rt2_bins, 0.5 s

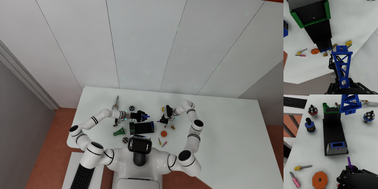R 392 -155 75, -6 48 -88, 99 11 -1, 11. L 356 -15 218, 20 -87 -46, 95 5 31, 28. Camera -161 6 1423, 51 2 -86, 8 -100 3

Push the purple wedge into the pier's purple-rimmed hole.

0 113 136 125 133 127 142 255 130 93 116 91 164 139 255
